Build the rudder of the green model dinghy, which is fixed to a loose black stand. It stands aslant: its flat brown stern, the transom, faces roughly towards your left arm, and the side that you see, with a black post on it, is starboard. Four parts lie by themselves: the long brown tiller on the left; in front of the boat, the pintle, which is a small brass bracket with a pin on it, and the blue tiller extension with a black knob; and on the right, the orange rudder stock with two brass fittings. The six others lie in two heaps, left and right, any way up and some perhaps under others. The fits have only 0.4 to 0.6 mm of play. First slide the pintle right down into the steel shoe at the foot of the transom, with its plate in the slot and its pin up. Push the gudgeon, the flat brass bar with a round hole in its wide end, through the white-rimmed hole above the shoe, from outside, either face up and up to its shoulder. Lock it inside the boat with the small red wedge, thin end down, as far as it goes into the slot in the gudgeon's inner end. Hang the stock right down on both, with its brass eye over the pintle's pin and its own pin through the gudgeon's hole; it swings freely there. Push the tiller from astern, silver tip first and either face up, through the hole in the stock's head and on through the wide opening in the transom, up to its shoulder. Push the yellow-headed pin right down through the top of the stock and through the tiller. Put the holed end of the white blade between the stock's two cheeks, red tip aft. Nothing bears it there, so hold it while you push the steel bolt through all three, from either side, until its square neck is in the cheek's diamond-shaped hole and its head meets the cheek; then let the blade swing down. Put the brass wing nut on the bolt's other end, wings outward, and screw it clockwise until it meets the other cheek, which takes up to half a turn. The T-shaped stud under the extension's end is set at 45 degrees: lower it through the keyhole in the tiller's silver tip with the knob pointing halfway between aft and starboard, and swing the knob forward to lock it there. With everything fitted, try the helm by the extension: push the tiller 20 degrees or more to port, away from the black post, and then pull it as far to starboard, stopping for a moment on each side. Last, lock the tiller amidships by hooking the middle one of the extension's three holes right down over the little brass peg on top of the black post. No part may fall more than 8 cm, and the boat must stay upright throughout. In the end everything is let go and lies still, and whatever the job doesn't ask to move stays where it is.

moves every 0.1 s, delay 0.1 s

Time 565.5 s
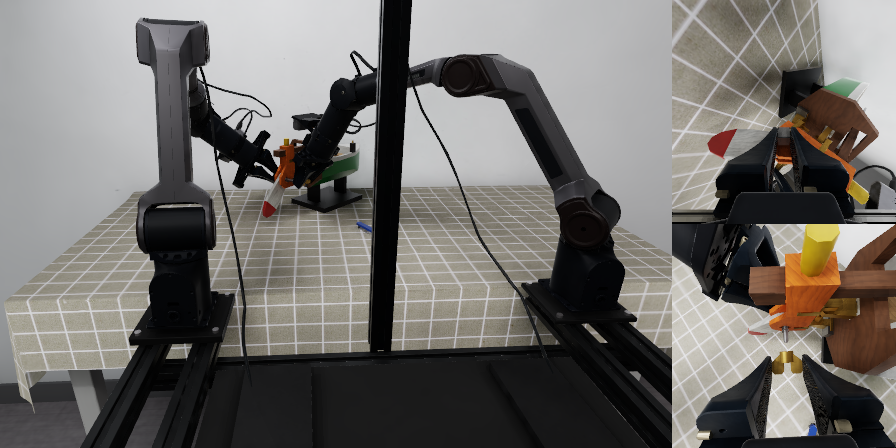C521 R481567486455586525554503584036 L467569497566567535539430559015

R496505501494504496490
R498507500496503496490
R500507500497501497490
R501506500
R500506500
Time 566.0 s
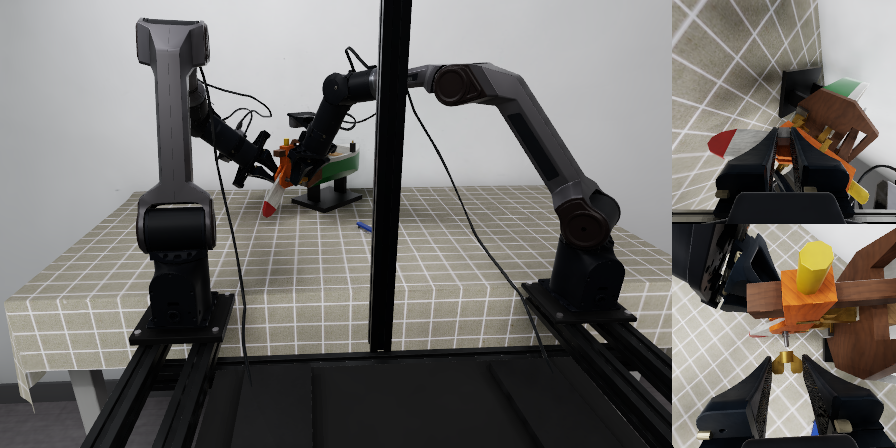C521 R480567486459588523558505582036 L467569497566567535539430559015

R500505500
R500505500
R500504500
R500503500
hold
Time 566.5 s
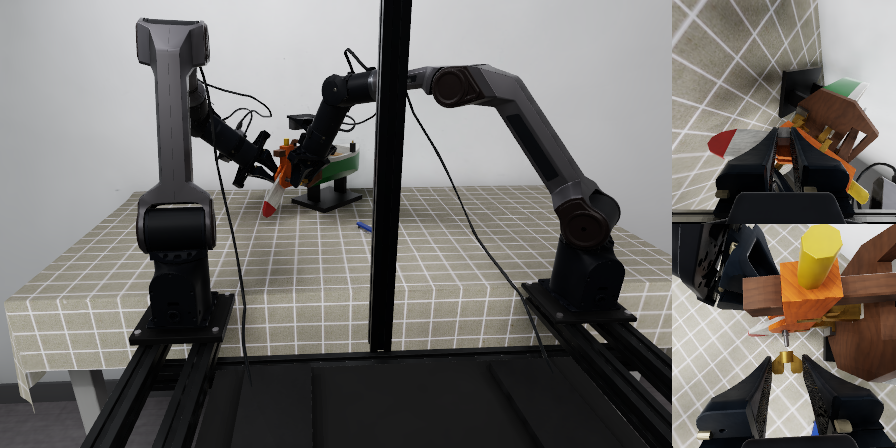C521 R480568486460589522558506582036 L467569497566567535539430559015

hold
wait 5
R499500502
R499500504
R499500504
R499500503
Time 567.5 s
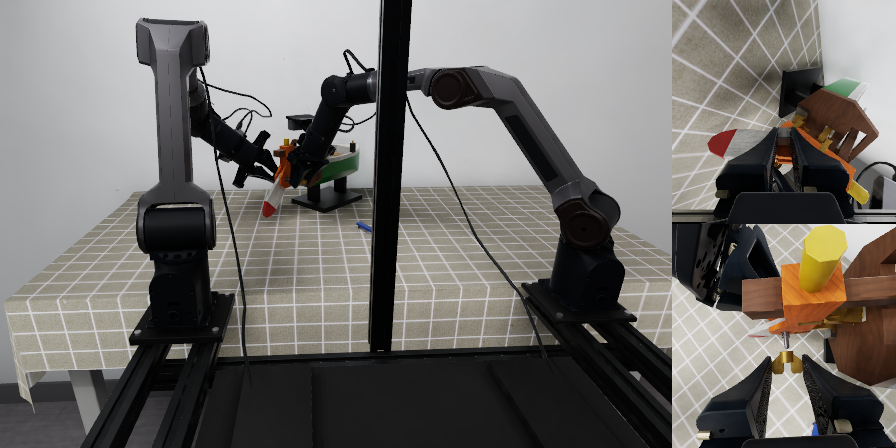C521 R480568487460589522557505582036 L467569497566567535539430559015

R499500501
R499500499
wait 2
R499500500
R498499501
R498499502
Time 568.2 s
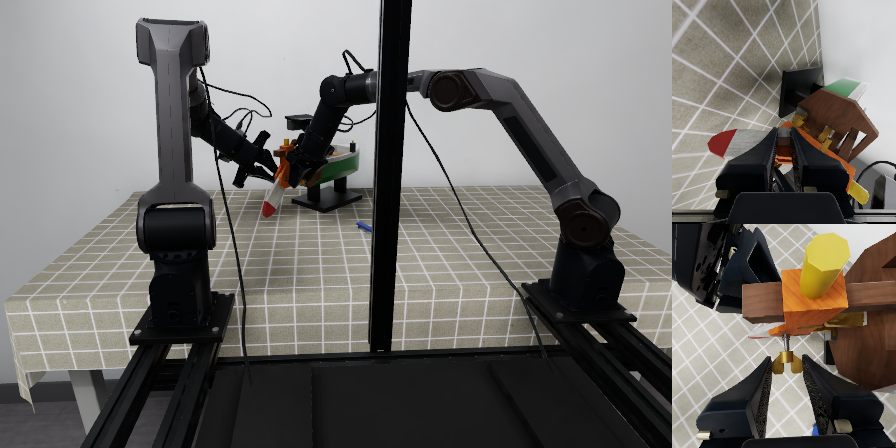C521 R479568487460589522557505582036 L467569497566567535539430559015

R498499501
R499499501
R499498500
R500499502
R501500503
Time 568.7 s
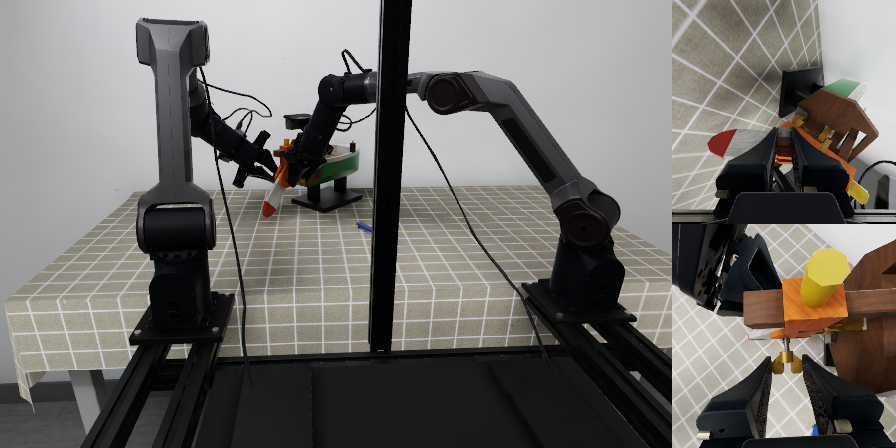C521 R478568488460589522557505582036 L467569497566567535539430559015

R500501502
R498501499
R498500499
R498499499
R499499502
R500499505
R500499504
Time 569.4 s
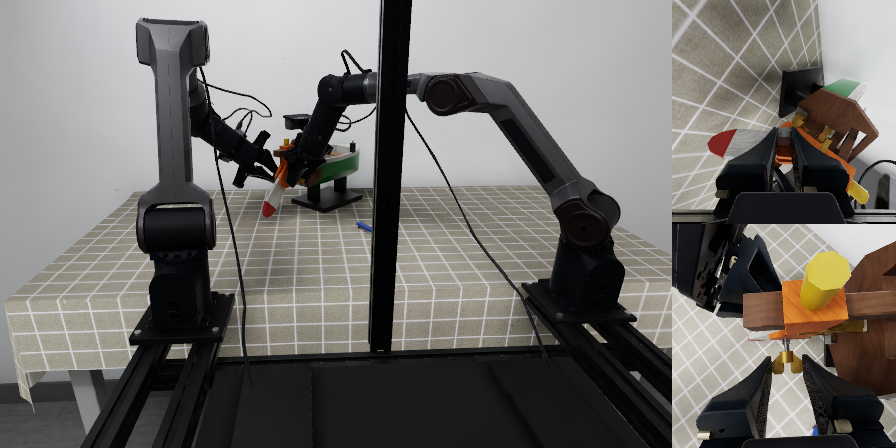C521 R478568488460589522557505582036 L467569497566567535539430559015

hold
hold
hold
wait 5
R498500500
R496500500500501501490
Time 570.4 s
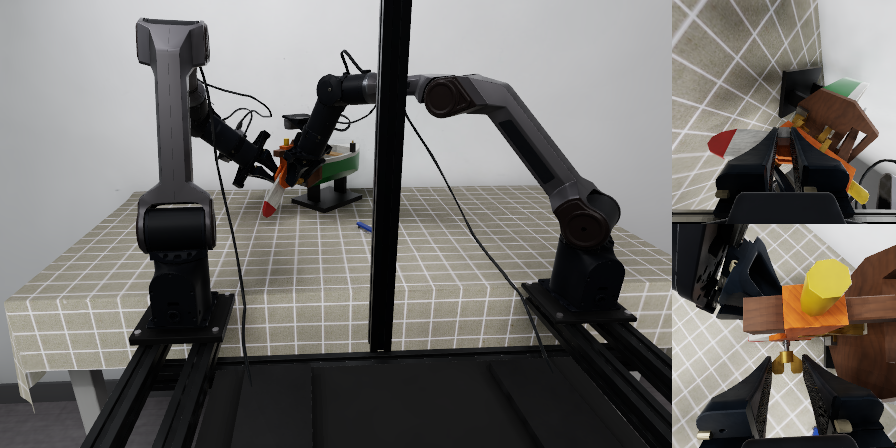C521 R478568488460589522557505582036 L467569497566567535539430559015

R495500500
R495499500
R495499500
R495499500
R495499499
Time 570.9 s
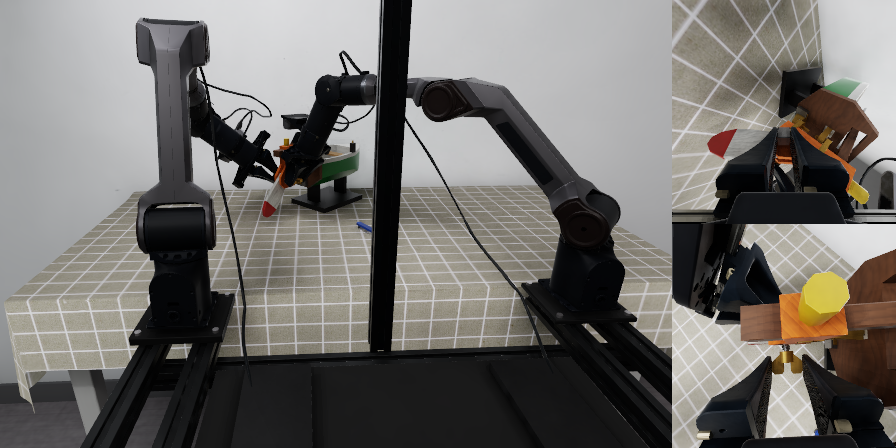C521 R477568489460589522558506581036 L467569497566567535539430559015

R496499499
R497499498
R497499498
R498499498
R498499498
